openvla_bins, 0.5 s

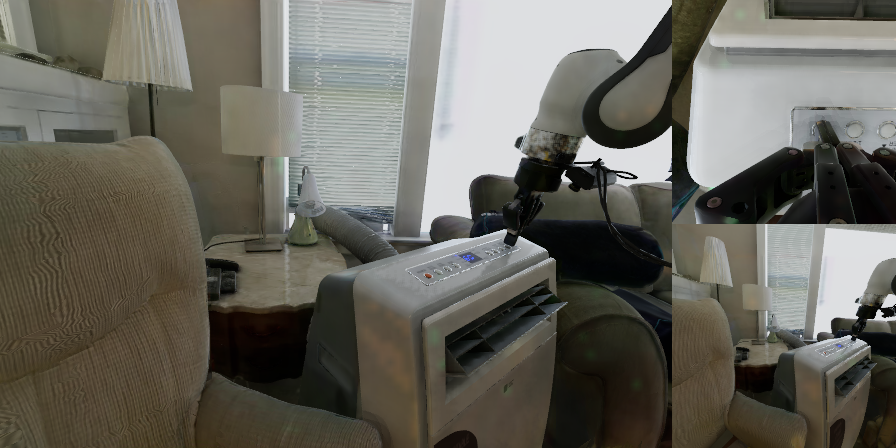R 359 31 671, -15 90 41, -79 13 -59, 0. Camera 459, 4 -96 -26

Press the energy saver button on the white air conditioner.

128 133 130 128 128 128 0
